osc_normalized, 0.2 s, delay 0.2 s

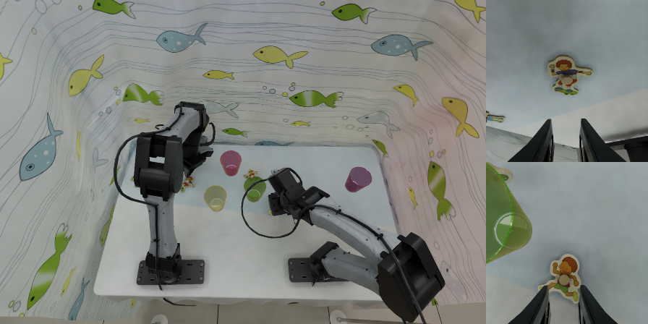R 211 -113 73, 42 10 -90, 23 -97 0, 26. L 319 208 73, -32 27 -91, -64 -77 0, 25. Camera -108 27 891, 50 -2 -87, -2 -100 2

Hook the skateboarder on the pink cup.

[0.004, 0.004, 0.004, 0.008, -0.008, 0.000, 0.48, -0.028, -0.001, -0.135, 0.000, 0.033, 0.000, 0.49]
